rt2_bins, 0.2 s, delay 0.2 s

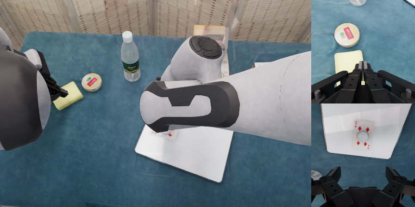R 470 53 127, 4 29 -96, -99 12 0, 85. L 539 380 79, 27 -42 -86, -84 -54 0, 1. Camera 90 18 832, 50 5 -86, 10 -99 0

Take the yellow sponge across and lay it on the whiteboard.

0 128 128 128 128 128 128 1 128 128 128 128 128 128 255
